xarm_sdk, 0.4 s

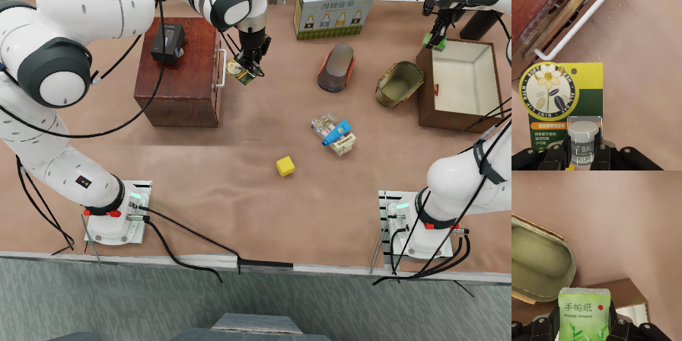R 605 -580 182, 0 -1 -100, 94 -33 0, 51. L 403 62 261, -4 -3 -100, 72 -70 -1, 25. Camera -248 27 1080, 34 2 -94, 4 -100 0
right.set_servo_cartesian([605.4, -580.0, 182.3, 180.0, 0.8, 70.9])
right.set_gripper_position(491)
left.set_servo_cartesian([403.2, 61.7, 260.8, -179.4, 2.8, 45.8])
left.set_gripper_position(241)

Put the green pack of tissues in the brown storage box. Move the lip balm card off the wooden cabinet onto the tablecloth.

right.set_servo_cartesian([605.9, -620.2, 178.7, 180.3, -0.1, 77.3])
right.set_gripper_position(110)
left.set_servo_cartesian([392.8, 18.9, 225.9, -180.0, -0.1, 47.2])
left.set_gripper_position(0)
